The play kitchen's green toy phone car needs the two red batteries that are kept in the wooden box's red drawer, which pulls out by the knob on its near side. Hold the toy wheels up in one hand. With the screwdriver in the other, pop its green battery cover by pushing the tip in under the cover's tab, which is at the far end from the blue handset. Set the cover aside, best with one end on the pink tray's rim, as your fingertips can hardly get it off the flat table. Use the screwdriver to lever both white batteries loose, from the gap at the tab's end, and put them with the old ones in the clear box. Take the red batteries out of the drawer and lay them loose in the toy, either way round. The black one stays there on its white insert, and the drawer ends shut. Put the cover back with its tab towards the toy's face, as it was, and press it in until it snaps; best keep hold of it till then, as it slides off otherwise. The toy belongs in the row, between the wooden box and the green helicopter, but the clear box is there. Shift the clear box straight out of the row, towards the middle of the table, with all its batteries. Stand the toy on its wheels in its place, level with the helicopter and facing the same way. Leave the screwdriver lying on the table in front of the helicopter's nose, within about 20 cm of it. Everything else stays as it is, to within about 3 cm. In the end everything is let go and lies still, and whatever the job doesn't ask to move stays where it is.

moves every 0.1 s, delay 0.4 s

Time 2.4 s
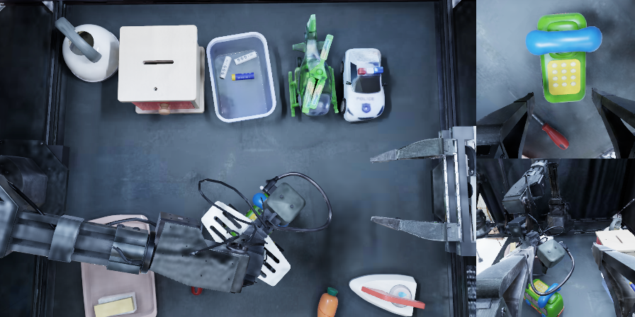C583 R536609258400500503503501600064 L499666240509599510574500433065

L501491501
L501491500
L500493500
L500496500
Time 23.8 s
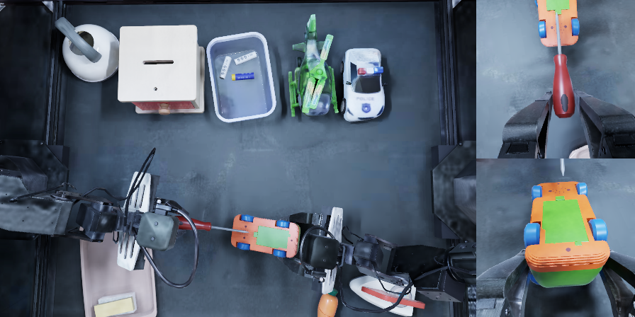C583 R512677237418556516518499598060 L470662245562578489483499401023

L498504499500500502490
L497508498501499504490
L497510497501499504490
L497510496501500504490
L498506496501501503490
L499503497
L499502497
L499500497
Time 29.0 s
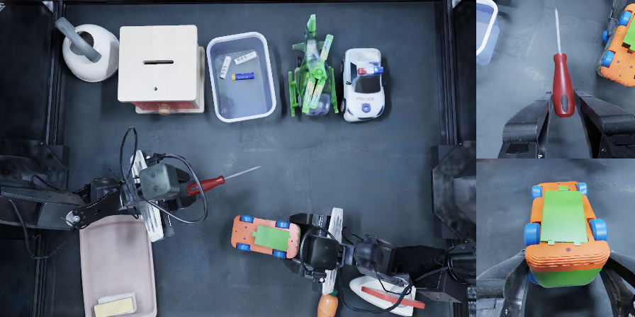C583 R512677236418556515518499598060 L478668262570567523537493407023

L502527499
L500522498
L499517498
L498514499
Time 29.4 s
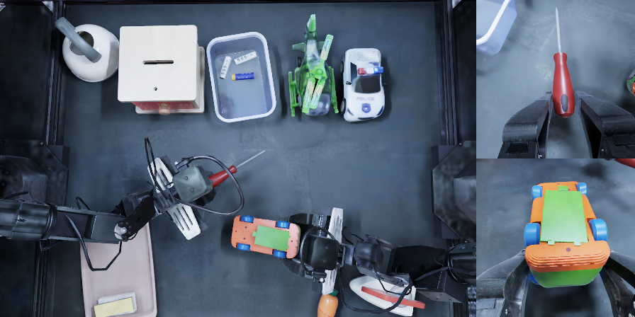C583 R512677236418556515518499598060 L482679265560572535551499414023

L497510499
L497506499
L496503499
L496503499
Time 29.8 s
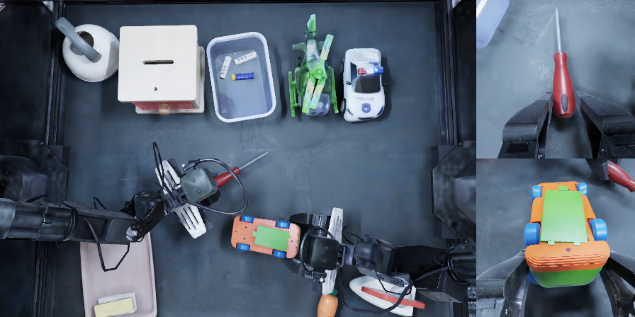C583 R512677236418556515518499598060 L483684264560572535550500413023

L496503500
L496503499
L496503499
L496503500
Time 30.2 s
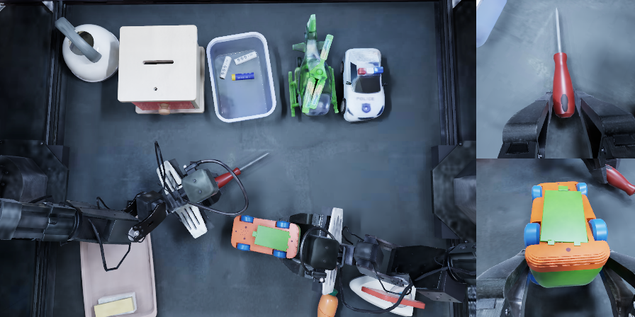C583 R512677236418556515518499598060 L484685264560572535550500413023

L497503500
L498501500
hold
hold
hold
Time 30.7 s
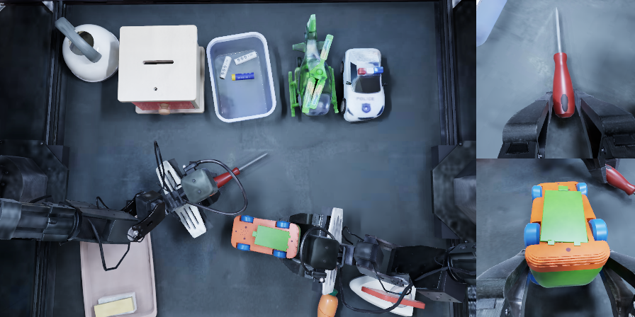C583 R512677236418556515518499598060 L483685265560572535550500413023

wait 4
L501500500499500500525
L500500500500500500525
L501500500500500500520
hold
hold
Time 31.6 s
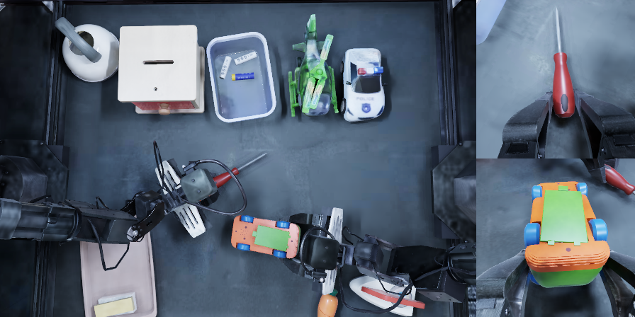C583 R512677236418556515518499598060 L482686264560572534549500413027

hold
hold
L495493497
L489486494
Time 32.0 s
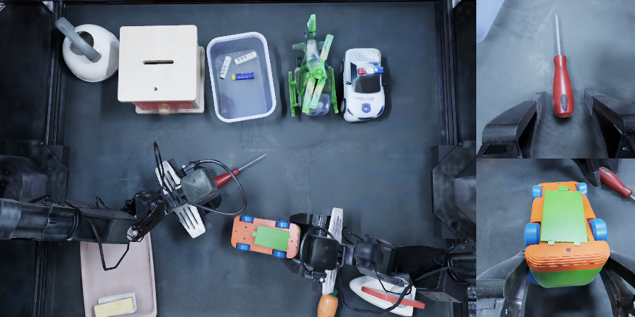C583 R512677236418556515518499598060 L482686264560573534549500413047

L488476488499501498500
L489470484497503496500
L498467479492510492500
L508465475488516489500
L516465473485522491500
L519467477485526494500
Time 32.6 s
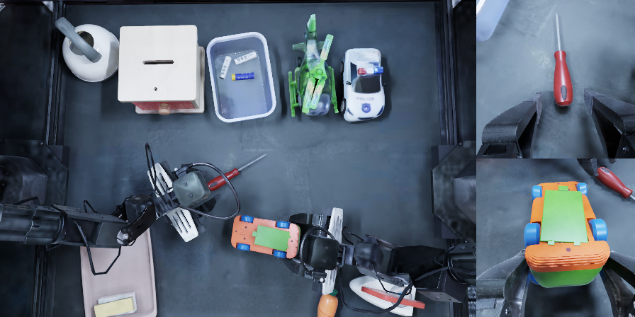C583 R512677236418556515518499598060 L479680262561572533548500413047

L517472481490525500500
L517474483496525504500
L516476481501521504500
L514478488508517506500
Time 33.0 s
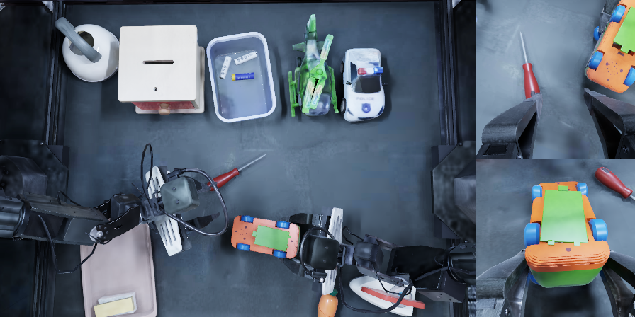C583 R512677236418556515518499598060 L483669252573569505526479406047

L517473487516520508500
L522471485520519507500
L525472481520516504500
L526489483514510502500
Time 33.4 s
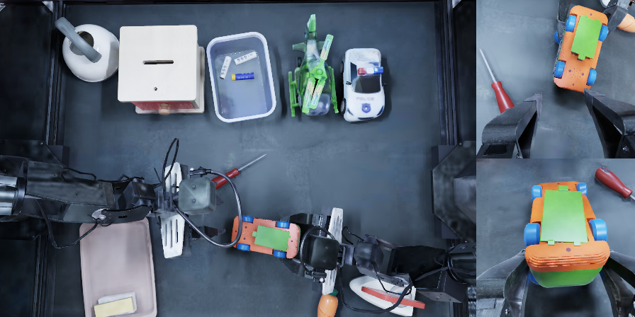C583 R512677236418556515518499598060 L487662246567572485505475403047

L527502487509506501500
L523510493504502500500
L518511494
L512506495
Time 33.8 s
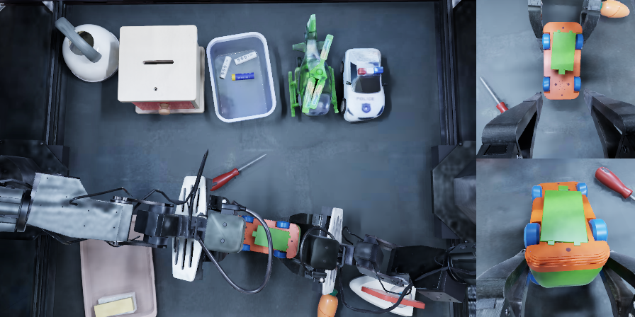C583 R512677236418556515518499598060 L494655240559580489487496401047

L508500496
L506495496
L505495497
L505494497
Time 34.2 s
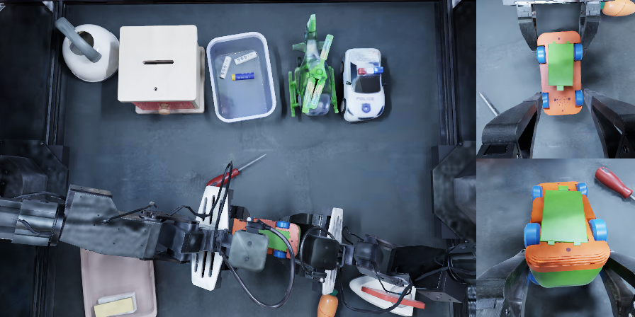C583 R512677236418556515518499598060 L500660239557581491485499401047

L505494497
L504496497
L503497498
hold
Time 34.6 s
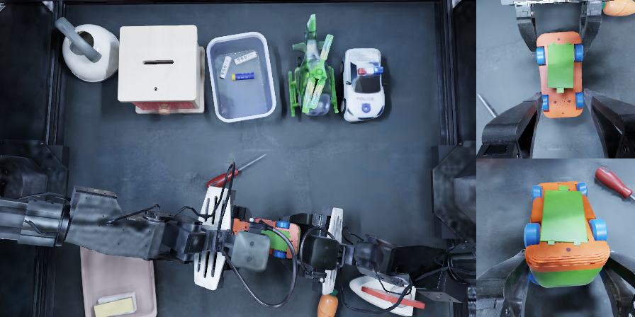C583 R512677236418556515518499598060 L500660239558581491485499401047

hold
hold
hold
hold
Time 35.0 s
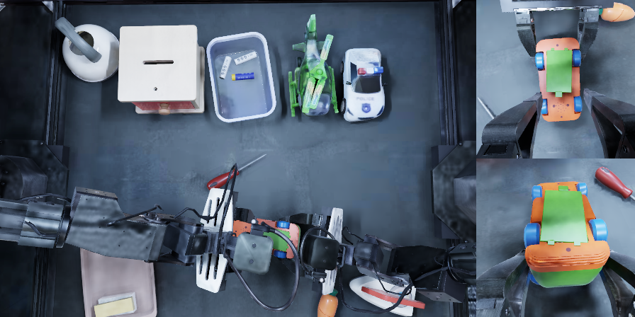C583 R512677236418556515518499598060 L501659238559580490485499401047

L504505500501503502495
L507510500503507503495
L510515501503506503500
L512518502502504502500
L511517504
L510514504
L508510503
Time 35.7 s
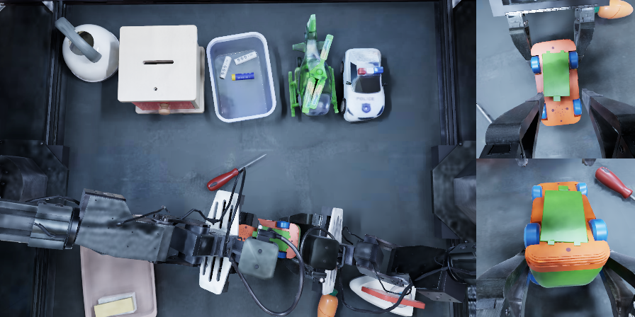C583 R512677236418556515518499598060 L503662237556582489478501402042

L506507503
L505505504
L505504504
L504502504
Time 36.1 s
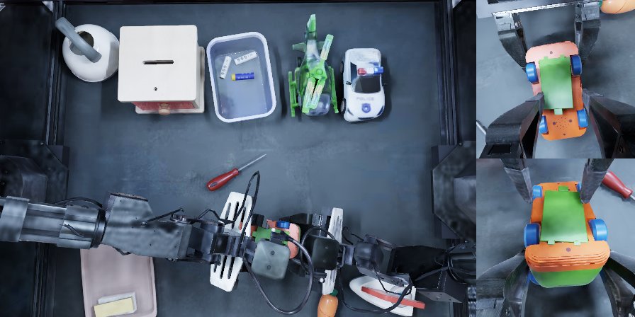C583 R512677236418556515518499598060 L506667237555583488477502403042

L502502505
L500503505
L500503505
L500503505
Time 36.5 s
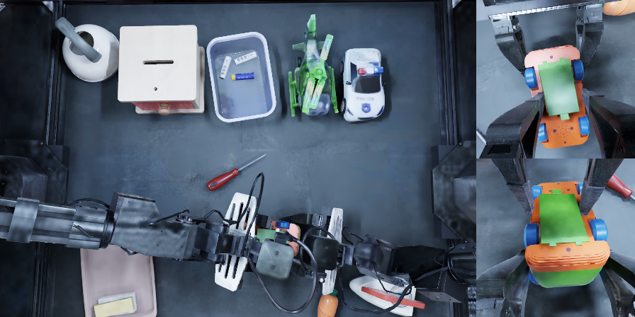C583 R512677236418556515518499598060 L508668236556582488477502403042

L500503505
L500503505
L500503505
L500503505
L499501505500499501460
L499500505500499501460
L499500505500499501464
L499500504500499501464
L498500504500499501464
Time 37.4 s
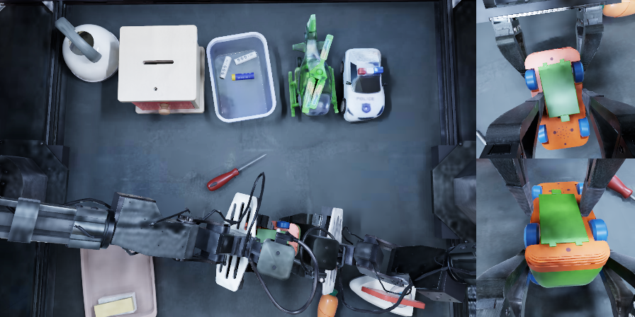C583 R512677236418556515518499598060 L508668237556582488477502403037

L498500504
L498500504
L499500504
L499500504
